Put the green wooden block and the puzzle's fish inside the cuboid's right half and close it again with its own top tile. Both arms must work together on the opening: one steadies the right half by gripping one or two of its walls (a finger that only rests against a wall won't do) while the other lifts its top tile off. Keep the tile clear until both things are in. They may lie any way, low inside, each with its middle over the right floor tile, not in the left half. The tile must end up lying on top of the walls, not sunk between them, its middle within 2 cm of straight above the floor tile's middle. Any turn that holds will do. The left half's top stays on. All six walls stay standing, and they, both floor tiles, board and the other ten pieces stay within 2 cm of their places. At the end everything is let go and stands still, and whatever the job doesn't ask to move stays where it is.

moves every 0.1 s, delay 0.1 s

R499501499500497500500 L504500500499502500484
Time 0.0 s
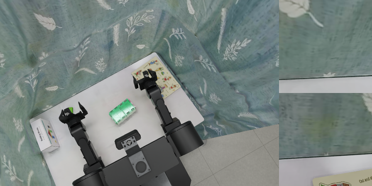C573 R507780370458536583589500545099e570791271 L405779317457535584589499546099e448792208

R497504497500494500500 L509502501497504499483
R498507496500491499500 L516502502495508499491
R499512494499487498500 L522501503493512500500
R500518493499484498500 L526500503491515501500
R500521493499483497500 L528499503491516500500
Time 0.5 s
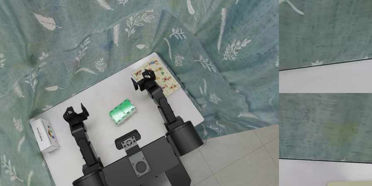C573 R503779367442532575580501561099e576789273 L412781317468544584594502535082e445791207

R500523493498482497500 L529498504491517500500
R499522493498482498500 L529496506492517501500
R500522494498482497500 L528496505492516501500
R497521494498481497500 L530498505491517500500
R497519497499482497500 L530498505491517501500
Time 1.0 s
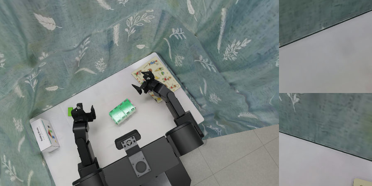C573 R501786362420532551554501584099e590783281 L427783318494560580600503505082e436789209

R497516498500482498500 L530498506491517502500
R497517496500482498500 L533499505491517501500
R498519497499482498500 L533500505492517501500
R498518497499482498500 L534502505492518502500e478491522
R499517498499483498500 L534505505491517502500e475489525
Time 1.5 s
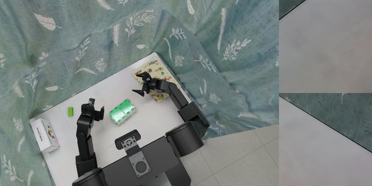C573 R497791357407530519520500598099e596776294 L445783319516572568597502474082e429787218

R501513500499491497500 L519504503494511502500
R501514500499492497500 L521504504495510502500
R500514492499485499500 L530506502493513502500
R501513499499489498500 L528502505495512501500e480487524
R502512502500492497500 L529500507497511501500e479485526
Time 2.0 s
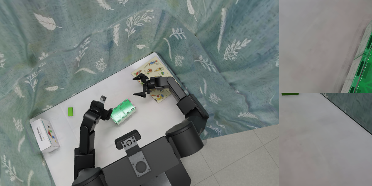C573 R495795352404528495495500600099e594771305 L458784320528579554588501453082e422783227

R502513493500487498500 L531503503496515505500
R500512495499489498500 L528506502495512503500
R501510497500490498500 L532504504495512502500e491487530
R501512489500486499500 L540501505496514501500e491484538
R500511491499489499500 L532501506498513504500
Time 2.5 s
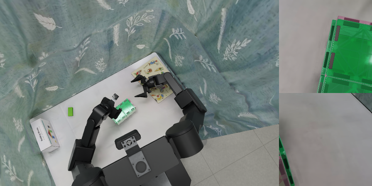C573 R495799348408528474473499596099e590768313 L473785320535584542576501435082e417778239

R499511487499488500500e495483523 L529506504496511502500
R500513478499484501500e495480526 L534507503496512501500e500487532
R506514485500488496500 L525503505498508500500e492482529
R507510490500492497500 L506506504499503502500
R506508488500491499500 L500512501
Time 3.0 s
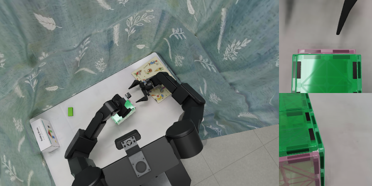C573 R494803339415525454452499588099e587763321 L486786322539586534564501423082e414772252

R505509487500491499500e498486515 L500515499e490490505
R504507490500493499500e499486514 L499514499e487487506
R507507495501495497500 L494511498498501504500
R506506497501497498500 L494508502
R504505496501497499500 L498509500
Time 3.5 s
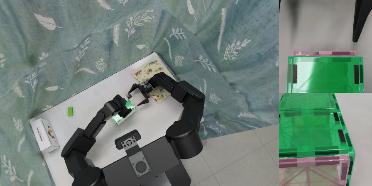C573 R494805333421523443442500581099e586759326 L487790322540586533564500423082e412769254

R504505496501496498500 L497511500e491490505
R504503496501496499500e498490509 L497512500e489489505
R503503496501496499500e498490510 L493512499498501503500
R505503498500497498500 L495508501
R504503501 L497506500
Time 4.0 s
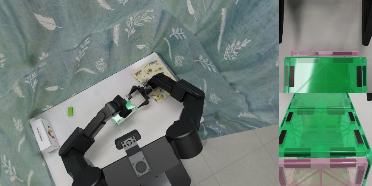C573 R495806330424522438437500577099e585757328 L487794322539586533564500423082e410767255

R503503502 L497504500
R503502503 L497504500
R503502503 L497504500
R503502503 L497504500
R503502503 L497502500
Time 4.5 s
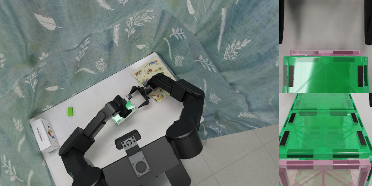C573 R495806329425522438436500577099e584757329 L487794322539586532564500423082e410767255

R503502502 L498500500
R501501502
hold
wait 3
R497503496 L501505500
R494506492 L501509500
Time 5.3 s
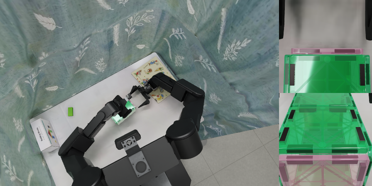C573 R496807330425524438436500577099e585756329 L486795322539586532564500423082e409766255

R489507487 L500512499
R485505484499499501500 L500511498
R485504482498498502500 L500508498
R486502482497498503500 L501508497e497497500
R488502485 L501508497e497497500
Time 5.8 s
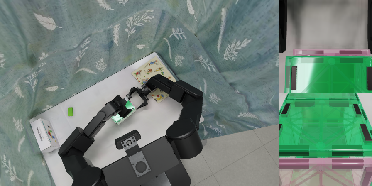C573 R492809328426526438436499577099e583758328 L487798323539586532564500423082e409766255

R489502485 L499508497
R489502485 L499503501
R490501486 L500502501
R491499489 L500505500
R493498490e498501500 L500507500
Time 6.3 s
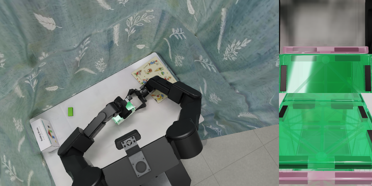C573 R490811325426526438435500576099e581760328 L487800322539587532564500423082e409766255

R494498492e498500500 L500507499
R498501491 L500505498
R497499495 L500504498
R497499495500499501495 L500504499500500500495
R498500496500500500495 L500503499500500500495
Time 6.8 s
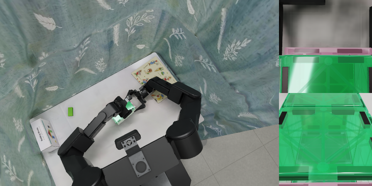C573 R489810324425524438436500577098e581760328 L487801322539586532564500423081e409766255

R498499497500500500495 L499503499500500500495
R497497497499500501495 L499503499500500500495
R498498497499500501495 L498503499499499500495
R498499498500500501495 L499503499499499500495
R499500498500500501495 L499502499500500500508
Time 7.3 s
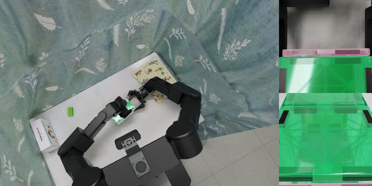C573 R489811324426525438436500577088e581760328 L487801323539586533563500423077e409766255

R499500498500500500495 L499502499
R499500498499500500495 L499502499
R499500498499500500495 L499502499
R499500499500500500495 L499502499
R499500499500499501508 L499502499
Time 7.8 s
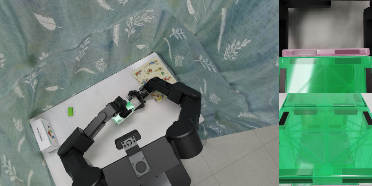C573 R489811324425525438436500577086e581760327 L487801323540586533563501422077e409766255

L499502499
L499502499
L499502499
L499502499
L499502499
L499502499
L499502499
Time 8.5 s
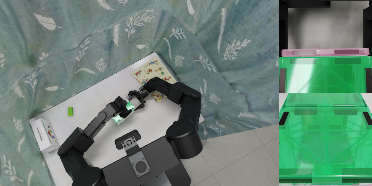C573 R489810324425524438436500577086e581760327 L487801323540586533563501422077e409766255

L499502499
L499502499
L499502499
L499502499
L499502499
L499498499499500500504
L499493499
L498487498
L498481498
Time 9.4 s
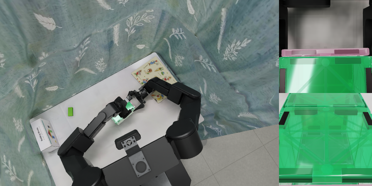C573 R488810323426523438436499577086e580760327 L486801322539587532563500423076e408766255

R503500503 L497473497
R504500504 L496467497
R505500506 L497471501504501499500
R504500505 L499480505504500499500e493490505
R504500505 L504486504503501498500e496493506
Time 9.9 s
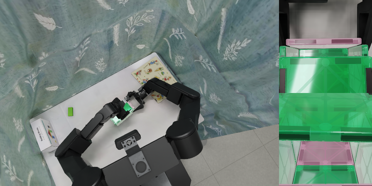C573 R487810322426523437435499576086e580761327 L483796319537588530564498423076e406764253

R504501504 L505487502503502499500
R504501503 L505488501503502499500
R502500502 L506489501503502499500
L504491502
L503494501
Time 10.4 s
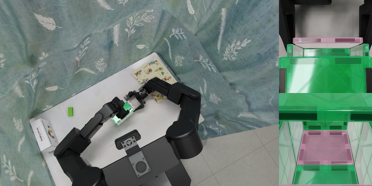C573 R488810323426524437435500576086e580760327 L483793320538587531564500423076e405763254

L503497500
L503498501
L502499501
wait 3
R500500500500501500514 L494500500500498500500
R500500500500501500514 L487500499500495500500
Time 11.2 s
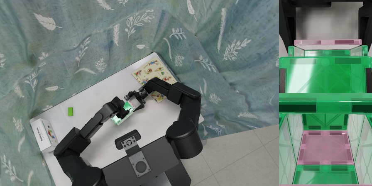C573 R488811323426524437435500576088e581760328 L484793320538587532564500423076e405763254

R506499505499500500509 L478502502501491497500
R511499509 L467505504502487495500
R515503515 L458509503501483495500
R517505520502500498500 L459511500500483494500
R513506517502499497500 L469508499500487496500
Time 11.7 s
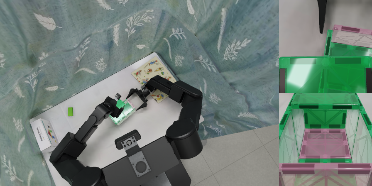C573 R493809327426522437435499576098e582758329 L472793323538582543577498436076e400762246

R505506518502504496500 L467506498499488497500
R498507521502509496500 L464504498499486497500
R497505520501510497500 L461506497498486499500
R496504519501511497500 L463508494498488500500
R496505516500512497500 L465509493498488500500
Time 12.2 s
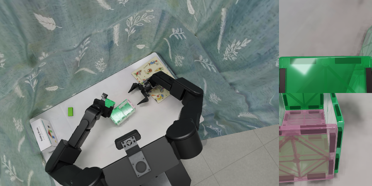C573 R494810338421530446443499582098e583756330 L456794323531581550589495454076e396762236

R496507515499513497500 L460512491497487501500
R497506507499508498500 L473509492497492501500
R496504507499507499500 L475514493497494501500
R494504510500510498500 L472521493497492502500
R494504513500513498500 L461530488495490504500
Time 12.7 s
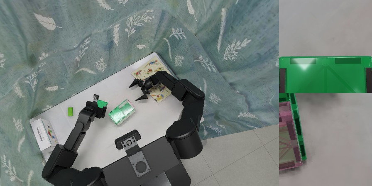C573 R494811346415535461459500591098e586758327 L445797322523582553594495467076e394761229

R495504503498507499500 L471522490496493503500
R493502502499507500500 L476524492497495503500
R490501509500512499500 L478529493498496503500
R491501507499511499500 L475537488495496503500
R490500506499512499500 L476537487495496503500
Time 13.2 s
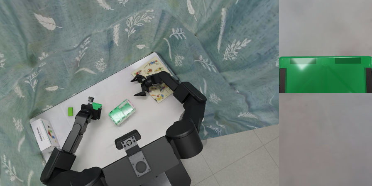C573 R494812355410540481479501598098e589761322 L434807320516584552597498475076e393760225

R488497512499516499500 L478534489496496503500
R490495511499517499500 L486530489496498502500
R492495510499517499500 L490525490496498502500
R493493509499517499500 L494521492497498501500
R494493510499517499500 L498519494
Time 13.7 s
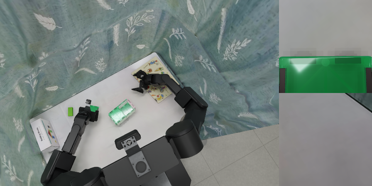C573 R494811367412547511513500599098e591766316 L428817319511585551598501478076e393761223

R496492509498516499495 L499516493
R498492510497516499495 L498512493
R502491511498517499495 L500509494498500500516
R504492511497517498495 L500508494498500500516
R508492509496516498495 L500504494498500500511
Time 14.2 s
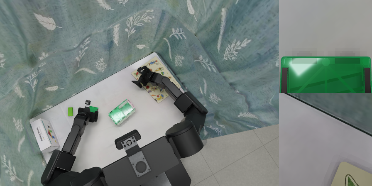C573 R499809378425553539546499589092e592770309 L426820318510586551598501479085e393761223

R510490511496517499495 L500500494
R516490512496517498495 L501493496e501502495
R518492511495516498495 L502487498e501502495
R509495504497509500495 L501488500
R511496503497508500495 L494487501502497500494
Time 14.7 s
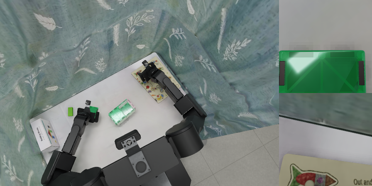C573 R510804388444561556571500570082e592773305 L427818317511587549598500478090e393762222

R519498506494511498495 L487485501501494501494
R519496507495511498495 L485485500501494501488
R520494509496510499495 L475492500501492502488
R524492511496511498495 L464498501500489502488
R524493512496511498495 L462501500499489502488
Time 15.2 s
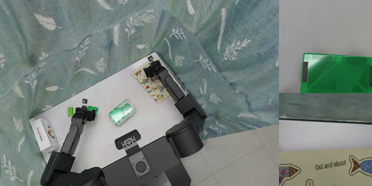C573 R521803393459568561583501555073e592773305 L422813318505586551599502487073e393761222

R522493512497510498495 L458500500496490501489
R521492513497509498495 L456497500494491500495
R522492514498509497495 L450492505496491501500
R516499511499507498495 L452489506496493500500
R507507506499503499495 L457492503494494500500
